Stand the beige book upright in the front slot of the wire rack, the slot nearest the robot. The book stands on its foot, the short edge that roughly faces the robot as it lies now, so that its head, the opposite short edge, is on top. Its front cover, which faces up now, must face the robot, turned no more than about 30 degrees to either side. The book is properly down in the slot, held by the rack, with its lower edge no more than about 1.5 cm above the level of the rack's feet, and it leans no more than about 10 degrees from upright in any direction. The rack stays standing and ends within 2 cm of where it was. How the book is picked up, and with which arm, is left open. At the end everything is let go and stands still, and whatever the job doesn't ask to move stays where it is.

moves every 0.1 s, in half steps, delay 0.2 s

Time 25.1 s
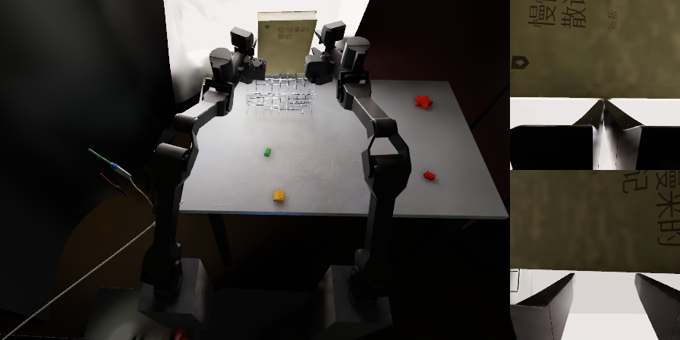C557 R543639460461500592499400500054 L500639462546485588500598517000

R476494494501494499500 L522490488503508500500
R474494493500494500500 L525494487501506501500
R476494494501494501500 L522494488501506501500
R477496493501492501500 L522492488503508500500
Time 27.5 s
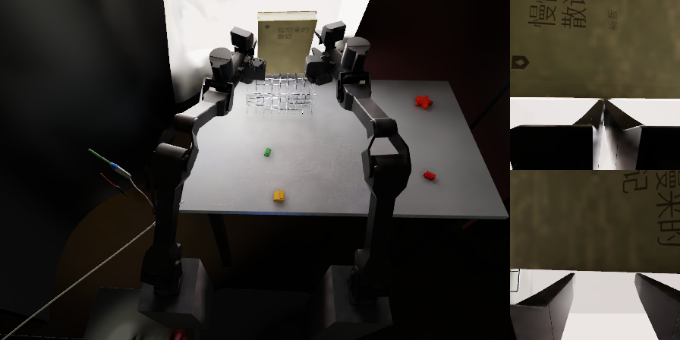C557 R543639460461500592499400500054 L500639462546485588500599517000

R473490491494494500500 L524494489493510499500
R473490489486496501500 L522494490484510499500
R473492489480496501500 L522494490480510501500
R474490490480496501500 L525490490482512502500
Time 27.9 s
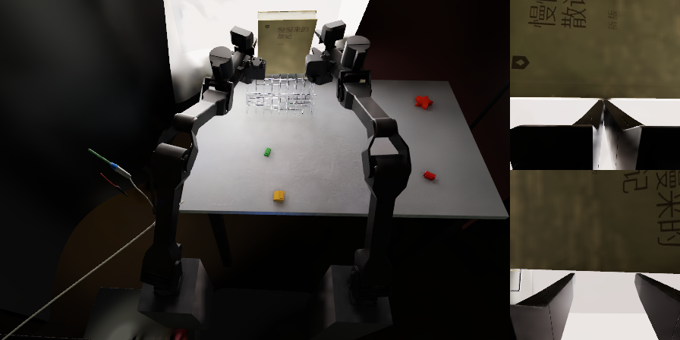C557 R543639460462503592499400503054 L500639463546487588500599514000

R477492490480496501500 L525494490482512502500
R477494490483496501500 L525492490482512500500
R474494490482496502500 L526492489482510500500
R474494490480498501500 L524494489482510500500
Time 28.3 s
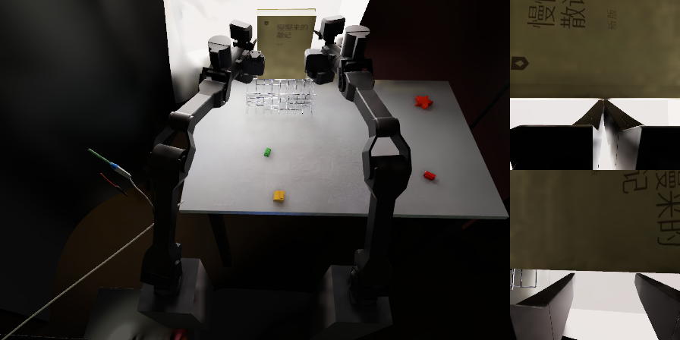C557 R543639459464516592500402518054 L500640463548501587500600499000

R475494491489496501500 L525494487490510499500
R474492493499494501500 L525494487497510500500
R477494495501494501500 L524494489500508500500
R476494494501492501500 L524492489503508500500
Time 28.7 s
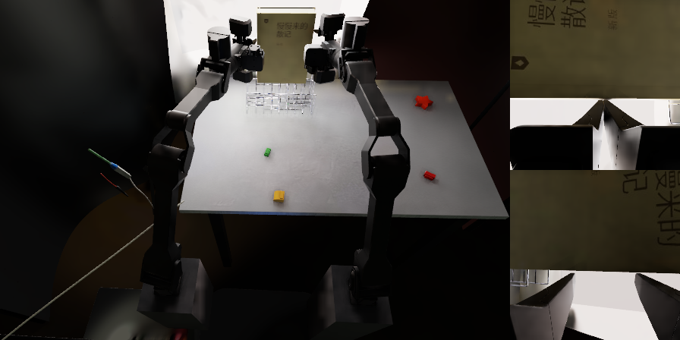C557 R542639459466526590500404528054 L500640463550509586500599489000

R474494493501492501500 L524494489501508499500
R476496494501494501500 L524496489501506499500
R474498496500494500500 L525494487501506499500
R476494494500494500500 L524494489503508500500
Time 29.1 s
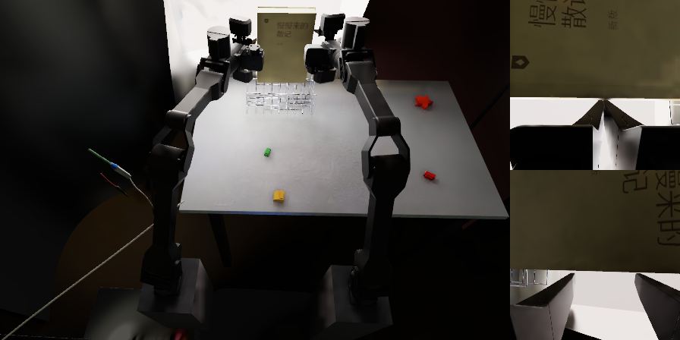C557 R542639459465525590500404527054 L500640463550509586500599489000

R476490494501492501500 L524492489503508500500
R476492494501492501500 L525490487501508499500
R476494494501494501500 L524490489501506499500
R476492494501494501500 L524492489501506499500
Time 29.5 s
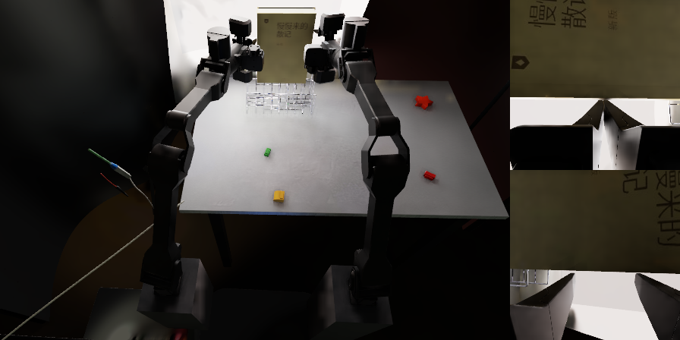C557 R542639459466526590500404528054 L500640463550509586500599489000

R474494493501492501500 L525492487503508500500
R474492493501492501500 L525494487500508500500
R476494494501494501500 L525492487501508499500
R476494494501494501500 L524490489501508499500
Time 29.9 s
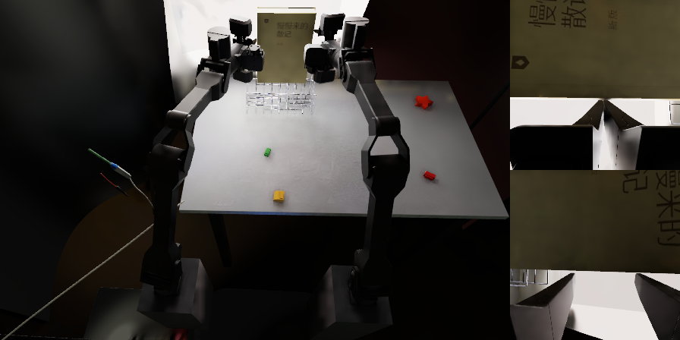C557 R543639459466526590500404528054 L500640463550509586500599489000

R474494493501492501500 L525492487503508500500
R474494493501492501500 L524494489503506500500
R474494493501494501500 L524494489501506499500
R476492494501494501500 L525492487501508499500
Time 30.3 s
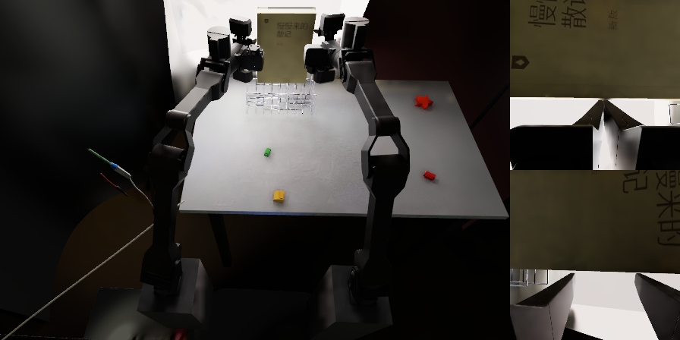C557 R543639459466526590500404528054 L500640463550509586500599489000

R474494493501492501500 L525492487501508499500
R476494494501492501500 L525492487500508500500
R476494494501494501500 L525492487500508500500
R477492493501494501500 L525492487503508500500
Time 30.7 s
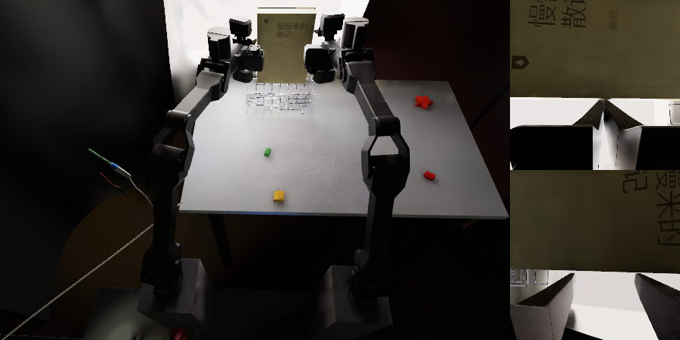C557 R543639459466526590500404528054 L500640463550509586500599489000

R474494493501492501500 L525492487503508500500
R474492493501492501500 L524492489501506499500
R474492493501494501500 L524492489501506499500
R476492494501494501500 L525492487501508499500
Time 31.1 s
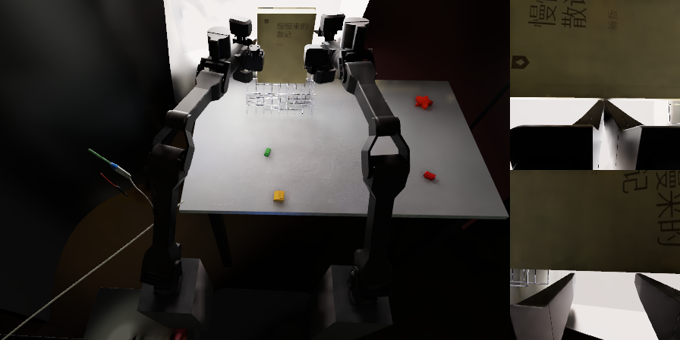C557 R543639459466526590500404528054 L500640463550510586500599489000

R474494493500492500500 L524494489501508499500
R477492493501492501500 L525492487503508500500
R476492494501494501500 L525492487503508500500
R476494494501494501500 L525494487501508499500
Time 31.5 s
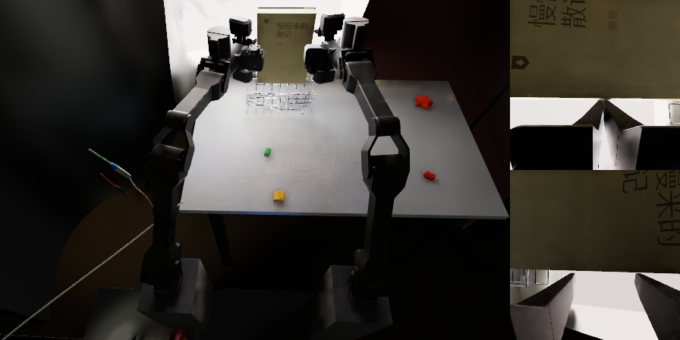C557 R542639459466526590500404528054 L500640463550510586500599489000

R476494494501494501500 L524494489501506499500
R477494493501494501500 L524494489501506499500
R476492494501492501500 L525492487500508500500
R476492494501492501500 L525494487500508500500
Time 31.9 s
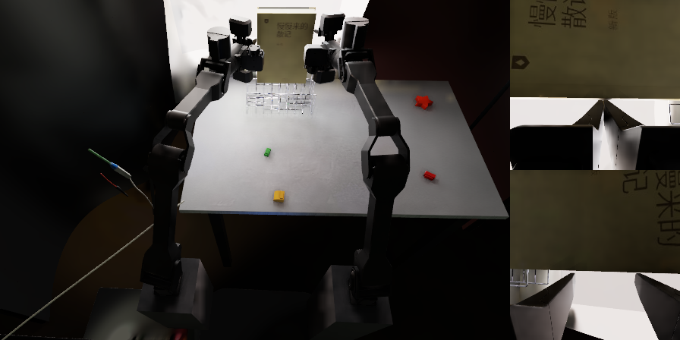C557 R543639459466526590500404528054 L500640463550509586500599489000

R476492494501494501500 L524492489503508500500
R476492494501494501500 L525492487503508500500
R474494493501492501500 L525494487501508499500
R474492493501492501500 L525494487501508499500
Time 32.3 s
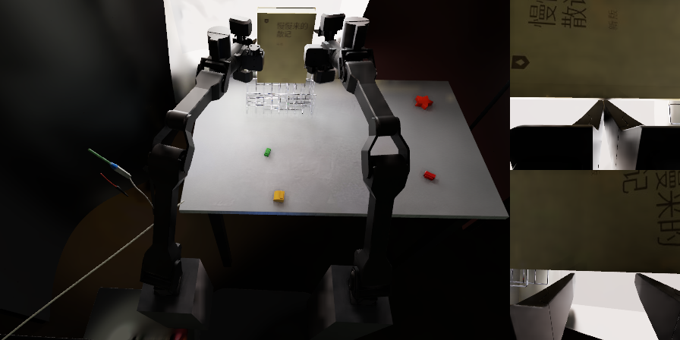C557 R543639459466526590500404528054 L500640463550510586500599489000

R474494493501494501500 L524494489501506499500
R476492494501494501500 L524492489501506499500
R474494493501492501500 L525494487500508500500
R476494494501492501500 L525494487500508500500
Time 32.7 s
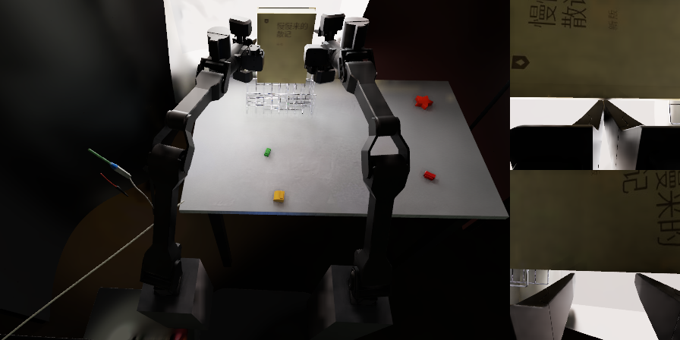C557 R542639459466526590500404528054 L500640463550509586500599489000

R476494494501494501500 L525492487503508500500
R477490493501494501500 L524492489503508500500
R474494493501492501500 L525494487501508499500
R474492493501492501500 L524492489501506499500
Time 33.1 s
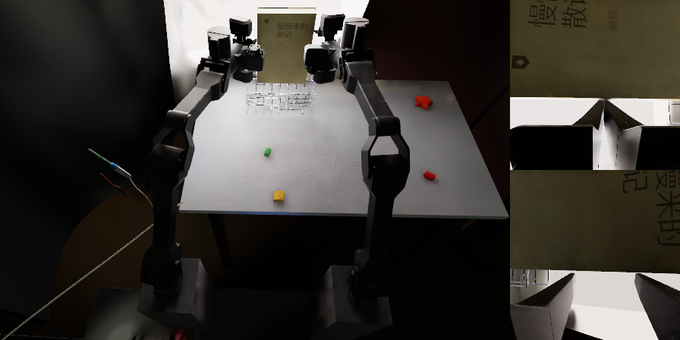C557 R543639459466526590500404528054 L500640463550510586500599489000

R476494494501494501500 L524492489501506499500
R476492494501494501500 L525494487501508499500
R474492493501492501500 L524494489501508499500
R477490493501492501500 L525492487503508500500
